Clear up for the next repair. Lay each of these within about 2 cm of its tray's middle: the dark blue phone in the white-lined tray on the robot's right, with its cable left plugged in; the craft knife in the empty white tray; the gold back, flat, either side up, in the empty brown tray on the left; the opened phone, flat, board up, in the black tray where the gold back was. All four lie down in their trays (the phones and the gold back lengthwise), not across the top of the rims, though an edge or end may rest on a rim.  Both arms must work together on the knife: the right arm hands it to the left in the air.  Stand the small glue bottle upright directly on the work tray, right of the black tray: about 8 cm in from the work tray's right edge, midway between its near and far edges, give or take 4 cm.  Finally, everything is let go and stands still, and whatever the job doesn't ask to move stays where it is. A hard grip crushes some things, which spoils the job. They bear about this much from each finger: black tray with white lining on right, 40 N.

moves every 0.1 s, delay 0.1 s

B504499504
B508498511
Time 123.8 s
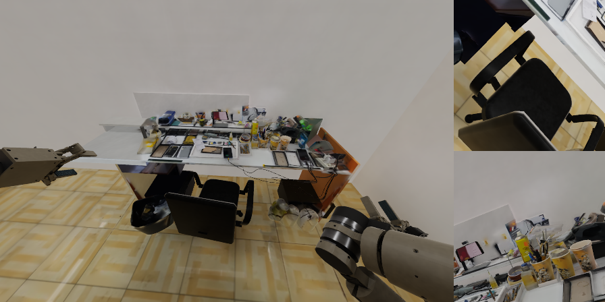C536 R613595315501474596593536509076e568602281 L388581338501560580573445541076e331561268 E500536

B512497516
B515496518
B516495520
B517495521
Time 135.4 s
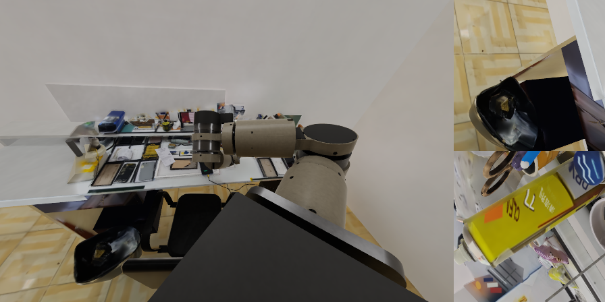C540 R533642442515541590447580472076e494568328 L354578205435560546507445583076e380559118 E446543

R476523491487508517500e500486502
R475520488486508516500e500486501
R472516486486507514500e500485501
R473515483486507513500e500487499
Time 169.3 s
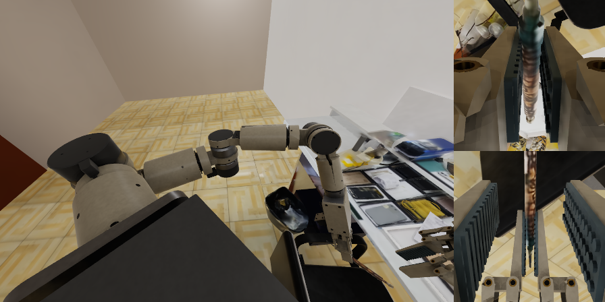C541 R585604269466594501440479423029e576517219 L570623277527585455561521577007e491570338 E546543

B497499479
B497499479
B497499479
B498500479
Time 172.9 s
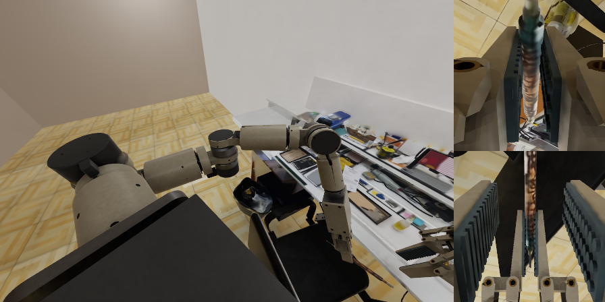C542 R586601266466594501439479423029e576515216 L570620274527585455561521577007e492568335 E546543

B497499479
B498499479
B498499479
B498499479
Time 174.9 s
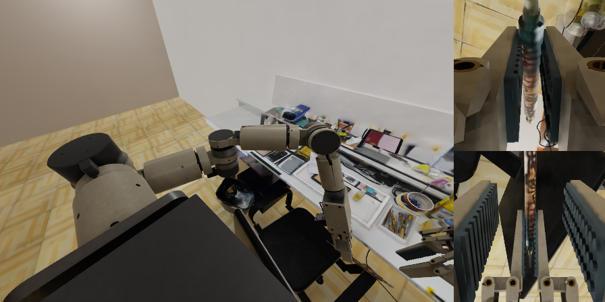C541 R589602266466594501439479423029e579516216 L573621273527585455561521576007e495569335 E546543

B498499479
B498499479
B498499479
B498499479
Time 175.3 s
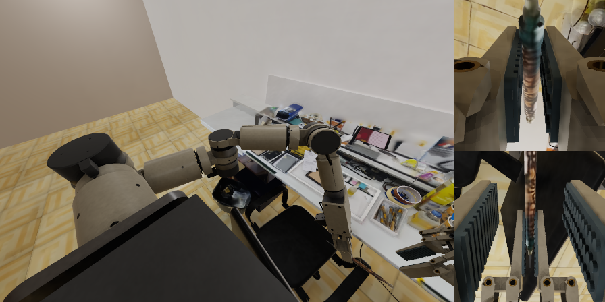C541 R589602266466594501439479423029e579516216 L573621273527585455561521576007e495569335 E546543

B498499479
B498499479
B498499479
B498498479
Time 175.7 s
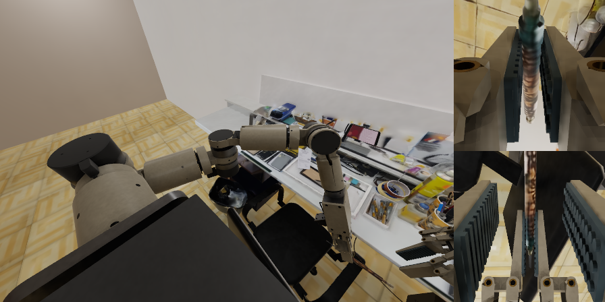C541 R589602266466594501439479423029e579516216 L573621273527585455561521576007e495569335 E546543

B498498479
B498498479
B498499479
B498499479
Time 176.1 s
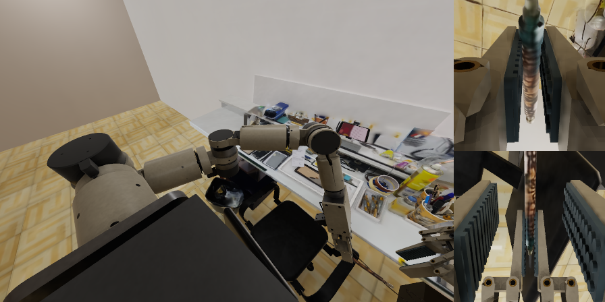C541 R586601266466594501439479423029e576515216 L571620274527585455561521576007e492568335 E546543

B498499479
B498499479
B498499479
B498499479
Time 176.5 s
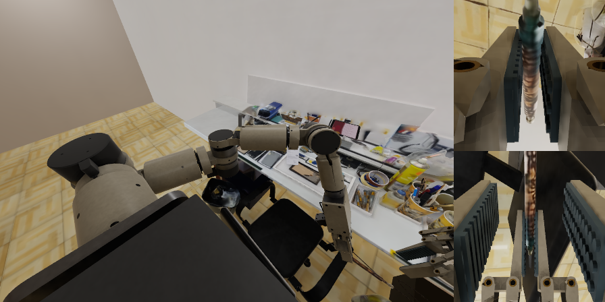C541 R586601266466594501439479423029e576515216 L571620274527585455561521576007e492568335 E546543

B498499479
B498499479
B498499479
B498499479
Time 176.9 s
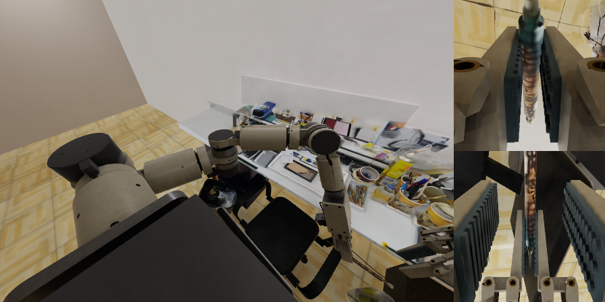C541 R583598266466594501439479423029e574511215 L568617273527585455561521576007e490565334 E546543

B498499479
B498499479
B498499479
B498499479
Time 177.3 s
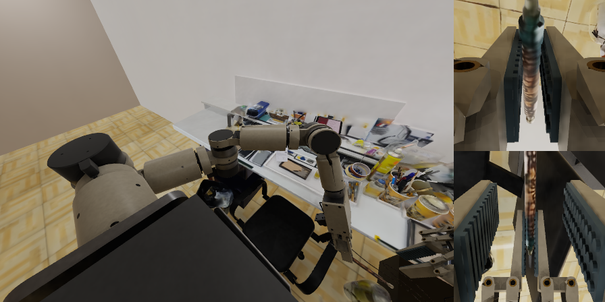C541 R583598266466594501439479423029e574511215 L568617273527585455561521576007e490565334 E546543

B498499479
B498499479
B498499479
B498498479
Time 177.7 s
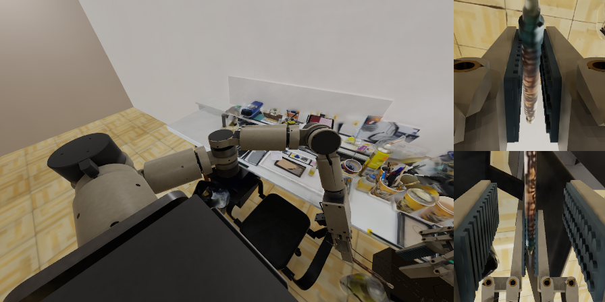C541 R587602268466594501440479423029e578515217 L572621275528585455560521577007e493569335 E546543

B498498479
B498499479
B498499479
B498499479
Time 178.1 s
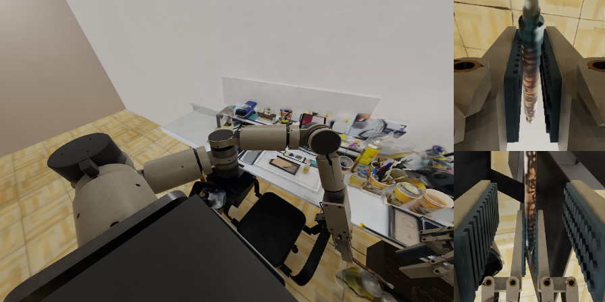C541 R587602268466594501440479423029e578515217 L572621275528585455560521577007e493569335 E546543

B498499479
B498499479
B498499479
B498499479
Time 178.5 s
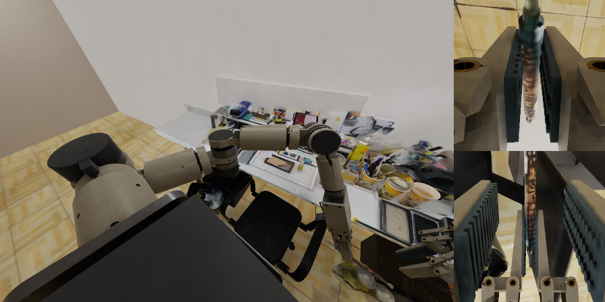C541 R587602268466594501440479423029e578515217 L572621275528585455560521577007e493569335 E546543

B498499480
B499499480
B499499479
B498499479
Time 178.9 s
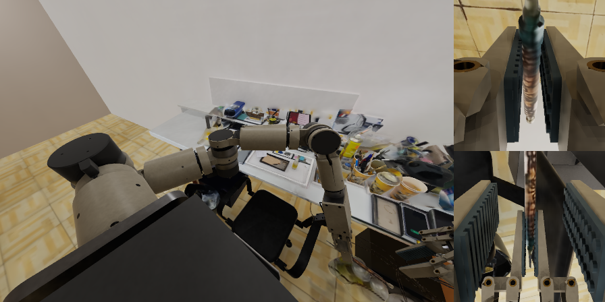C541 R585598267466594501440479423029e575511217 L569616275527585455561521577007e491564336 E546543

B498499479
B498499479
B498499479
B498499479
